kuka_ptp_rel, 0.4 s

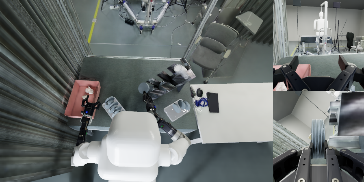R joints -15 -27 48 -106 2 21 -25, 462 -111 231, 96 29 0, 18 -59 -79, 23. L joints 10 21 4 -93 -66 -12 13, 436 319 210, 97 -19 13, -19 -98 1, 89. Camera -15 -25 1223, 44 -1 -90, 1 -100 2

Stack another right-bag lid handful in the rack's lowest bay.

R: PTP_REL {A1 1.36, A2 -0.18, A3 -2.18, A4 10.85, A5 0.80, A6 -12.02, A7 1.22}
R: GRIP(0.0)
L: GRIP(88.3)
